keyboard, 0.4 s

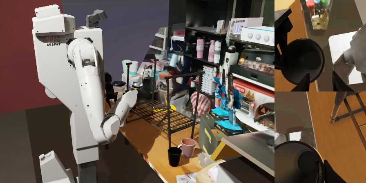R -82 784 1727, -22 82 53, 96 9 26, 8. L -170 744 1729, 23 81 -54, -97 11 -23, 34. Camera 946, 0 34 94, 100 0 0

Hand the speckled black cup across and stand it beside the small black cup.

R> d20 f2 s93 e15 x8 L> a34 r1 w101 k2 q19 z4
